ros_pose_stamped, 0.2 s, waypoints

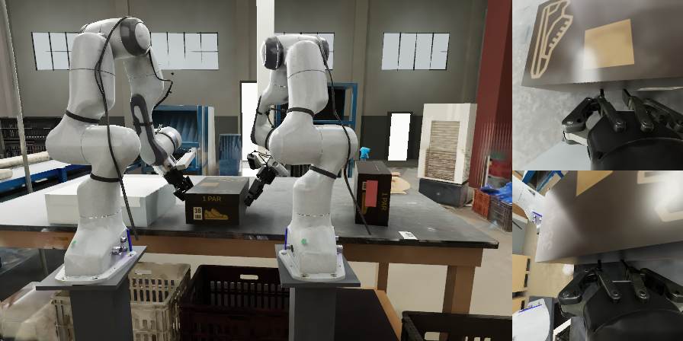R 386 -115 63, -38 56 -73, 85 -9 -51, 44. L 408 113 67, 16 -54 -82, -96 10 -26, 44. Camera -883 -130 437, 98 -2 -19, -2 -100 0
right_pose: {position: {x: 0.3864, y: -0.1153, z: 0.0626}, orientation: {x: -0.739, y: -0.566, z: -0.022, w: 0.364}}
right_gripper: {position: 0.0438}
left_pose: {position: {x: 0.4082, y: 0.1126, z: 0.0665}, orientation: {x: 0.612, y: -0.733, z: 0.272, w: 0.117}}
left_gripper: {position: 0.0440}

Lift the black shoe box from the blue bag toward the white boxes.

right_pose: {position: {x: 0.3922, y: -0.0838, z: 0.0665}, orientation: {x: -0.736, y: -0.556, z: -0.036, w: 0.384}}
right_gripper: {position: 0.0437}
left_pose: {position: {x: 0.4018, y: 0.0802, z: 0.0639}, orientation: {x: 0.595, y: -0.738, z: 0.282, w: 0.147}}
left_gripper: {position: 0.0443}
